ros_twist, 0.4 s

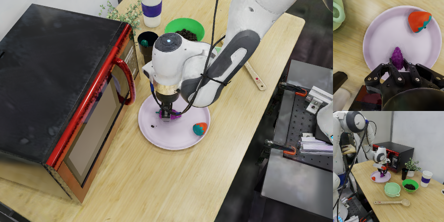R 544 161 25, 0 0 -100, -27 96 0, 41. Camera 339 714 972, 19 -50 -84, -94 -35 0

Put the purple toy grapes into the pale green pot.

twist: {linear: {x: 0.001, y: -0.004, z: 0.110}, angular: {x: 0.00, y: 0.00, z: 0.00}}
gripper: {position: 0.001}
